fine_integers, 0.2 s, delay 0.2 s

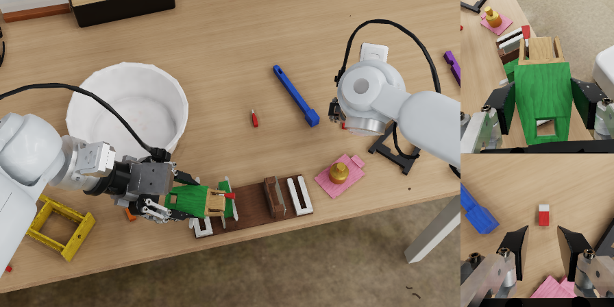R 665 -278 46, 34 -16 -93, -44 -90 0, 29. L 537 52 137, -15 -72 -68, -92 35 -17, 52. Camera 181 80 1010, 44 -11 -89, -24 -97 0
66466,-27784,4553,29286,-6768,5732,2902,53702,5154,13743,13198,-20754,7743,5175

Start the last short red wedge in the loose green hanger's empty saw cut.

67355,-28433,1554,29194,-6817,5704,3044,53682,5154,13726,13200,-20765,7724,1079
